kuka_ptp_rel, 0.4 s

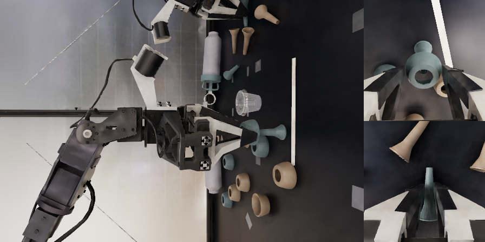R joints -36 -1 53 21 21 -44, 157 -196 17, 6 34 -94, 99 -17 1, 9. L joints 4 22 5 0 63 19, 32 27 61, 0 -1 -100, -97 26 0, 36. Camera -311 7 198, 99 2 -14, -14 0 -99

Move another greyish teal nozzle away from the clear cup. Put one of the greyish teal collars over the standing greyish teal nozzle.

R: PTP_REL {A1 0.29, A2 -0.01, A3 0.10, A4 0.23, A5 0.11, A6 -0.35}
R: GRIP(32.3)
L: PTP_REL {A1 -0.04, A2 2.13, A3 1.70, A4 -0.02, A5 -3.84, A6 -0.02}
L: GRIP(25.5)
